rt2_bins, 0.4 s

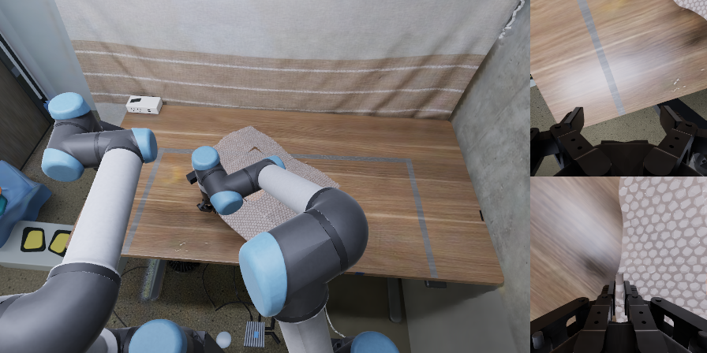R 450 192 62, 1 1 -100, 67 -74 0, 9. L 420 459 263, -1 0 -100, -34 -94 0, 85. Camera -88 -5 1046, 57 3 -82, 5 -100 0

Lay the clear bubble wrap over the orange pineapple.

0 128 128 125 128 128 128 247 128 128 128 128 128 128 0
